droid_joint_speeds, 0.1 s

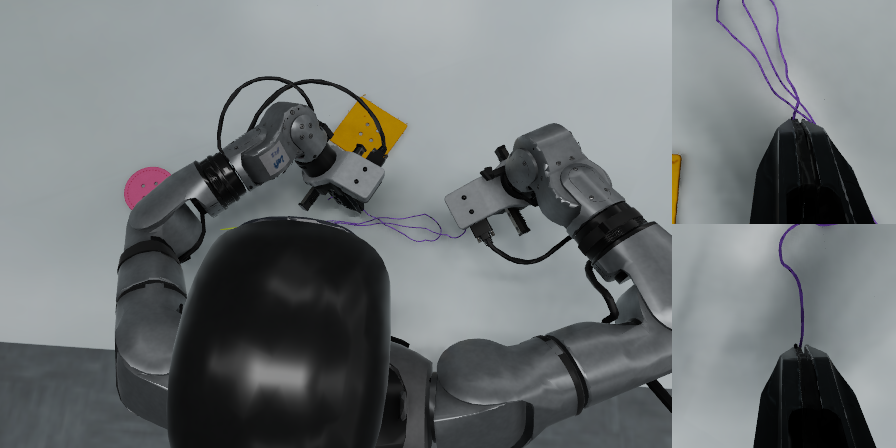R joints -62 -78 61 -8 -2 4 76, 259 -220 68, 0 0 -100, 87 49 0, 0. L joints -65 32 -54 12 -7 19 -76, 251 -28 40, -30 -54 -79, -88 47 1, 0. Camera 24 -16 728, 28 2 -96, 9 -100 0

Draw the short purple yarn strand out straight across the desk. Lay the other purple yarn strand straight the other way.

[0.03, -0.10, -0.02, -0.08, 0.05, 0.09, -0.03, 1.00, 0.22, 0.42, 0.10, -0.77, -0.03, 0.52, 0.09, 1.00]
